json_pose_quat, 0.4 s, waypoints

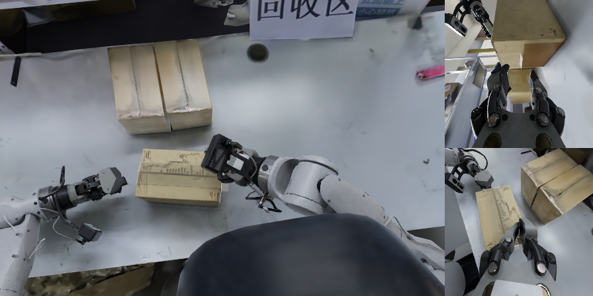R 359 44 179, 43 75 -50, 87 -50 0, 0. L 343 264 94, 21 -97 -9, -2 9 -100, 39. Camera 191 34 969, 22 -3 -97, -12 -99 0
{"right": {"position": [0.359, 0.044, 0.179], "rotation": [0.251, -0.748, -0.435, -0.434], "gripper": 0.000}, "left": {"position": [0.343, 0.264, 0.094], "rotation": [0.071, -0.076, 0.734, -0.671], "gripper": 0.039}}

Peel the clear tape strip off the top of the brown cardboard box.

{"right": {"position": [0.358, 0.050, 0.164], "rotation": [0.257, -0.743, -0.448, -0.426]}, "left": {"position": [0.343, 0.247, 0.091], "rotation": [0.070, -0.076, 0.732, -0.673], "gripper": 0.040}}
